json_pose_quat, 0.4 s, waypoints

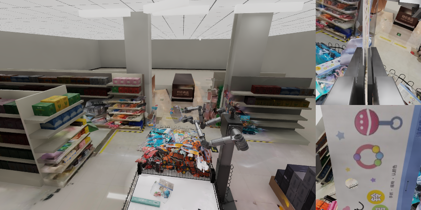R 633 -289 684, 93 33 -15, 15 -72 -68, 80. L 599 -208 618, 36 -90 -23, -88 -41 23, 1. Camera 668 1935 1596, 14 -93 -34, -99 -15 0
{"right": {"position": [0.633, -0.289, 0.684], "rotation": [0.341, -0.741, 0.156, -0.556], "gripper": 0.080}, "left": {"position": [0.599, -0.208, 0.618], "rotation": [0.405, 0.698, -0.358, 0.469], "gripper": 0.001}}

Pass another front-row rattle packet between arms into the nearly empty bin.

{"right": {"position": [0.612, -0.295, 0.688], "rotation": [0.341, -0.742, 0.157, -0.556], "gripper": 0.074}, "left": {"position": [0.599, -0.207, 0.618], "rotation": [0.405, 0.699, -0.358, 0.468], "gripper": 0.000}}
